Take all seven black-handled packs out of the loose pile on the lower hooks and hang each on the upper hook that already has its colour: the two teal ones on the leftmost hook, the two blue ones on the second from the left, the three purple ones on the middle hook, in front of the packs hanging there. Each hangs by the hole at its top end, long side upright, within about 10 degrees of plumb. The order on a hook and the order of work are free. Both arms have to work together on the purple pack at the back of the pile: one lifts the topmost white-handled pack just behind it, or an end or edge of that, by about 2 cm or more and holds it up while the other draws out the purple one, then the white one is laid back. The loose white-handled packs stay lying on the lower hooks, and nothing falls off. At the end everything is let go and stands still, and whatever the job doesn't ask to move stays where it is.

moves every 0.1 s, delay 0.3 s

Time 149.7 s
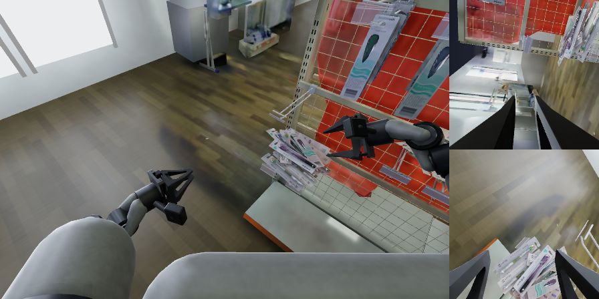C546 R567608355433566534494450586061e601593248 L478619340577507564505599484019e438603230

R495503493496497495500 L505496499503500504500
R496505493496497495500e512484503 L505495499503500504500
R496504494496497495500e514481503 L504496499503500503500
R497502495497497495500 L504496500503500503500
R496500495498498497500 L504496500502500503500
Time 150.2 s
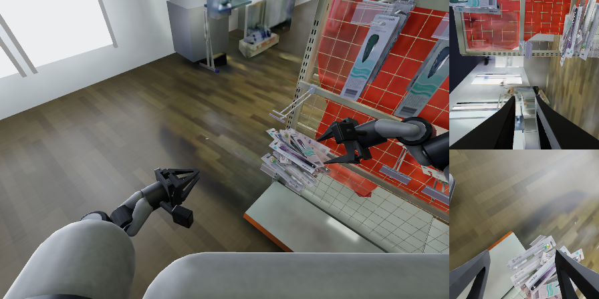C546 R564612351439576524484459590061e606588249 L483617339578509562496599491019e440604229

R497500497 L502496500
R498500498e505492502
Re505492502
hold
R499498499
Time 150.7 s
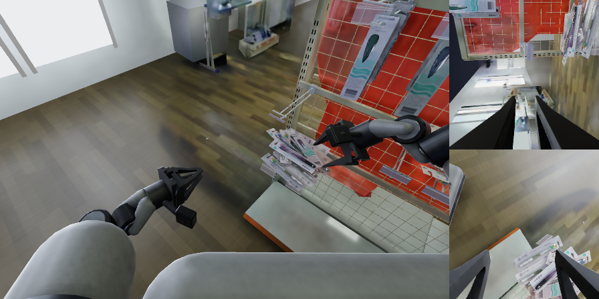C546 R563613350442579520479462590061e609583250 L484616339578510562492600494019e440604229

R499498499
R499498499
hold
hold
hold
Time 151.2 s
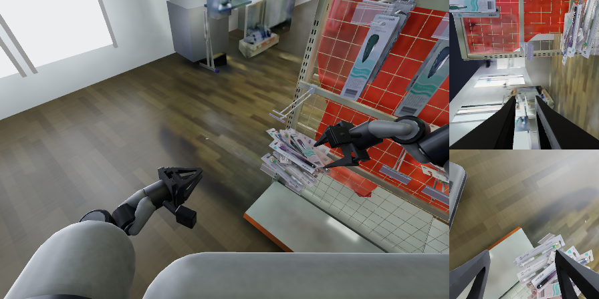C546 R563614349443580519478463591061e610582250 L484616339578510562492599494019e440604229

hold
B503500494
B506499488
B509499483
B511498482
B512498481
B513498481
B513498482
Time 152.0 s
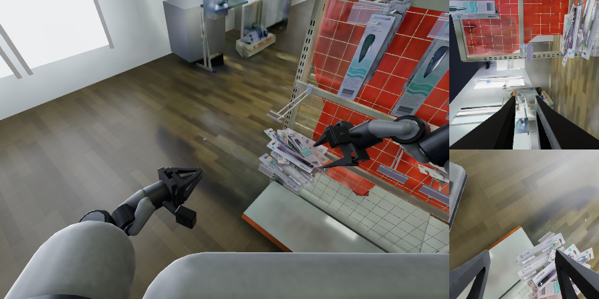C546 R563613347443580519478463590061e611582248 L484616337577510563491599494019e440604226

B513498482
B513497482
B512497481
B512497481
B512498481
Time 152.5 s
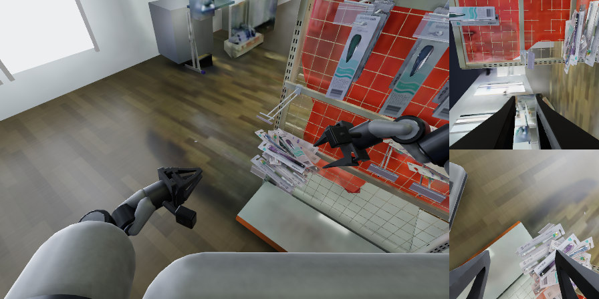C546 R563613354443580519478463590061e611581256 L484615344577510563491599494019e441603234

B513498481
B513498482
B513498482
B513498482
B513498482
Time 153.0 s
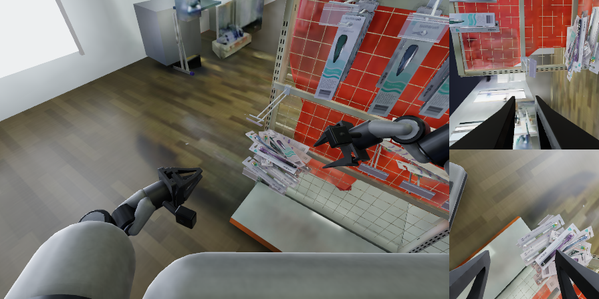C546 R568613353443580518478463590061e617581254 L490616342577510563492599494019e446604231

B513498481
B513497481
B513497481
B512497481
B512498482
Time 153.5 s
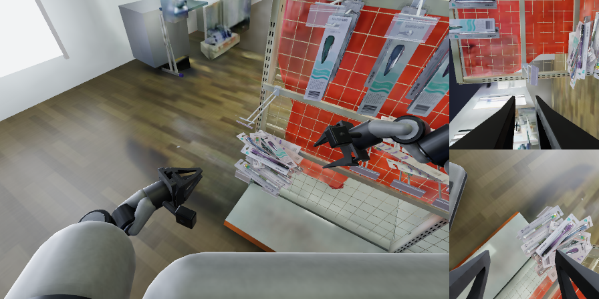C546 R562613353443580518478463590061e610581254 L483616342577510563491599494019e440603232

B512498481
B513498482
B513498481
B513498481
B513498481
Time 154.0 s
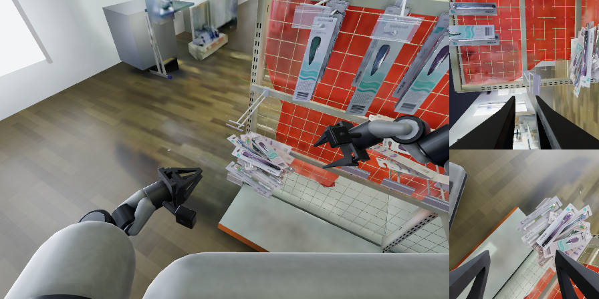C546 R562613350443580518477463590061e611581252 L483615339576510564492599494019e441603228

B513498481
B513498482
B513498482
B512498482
B512498481
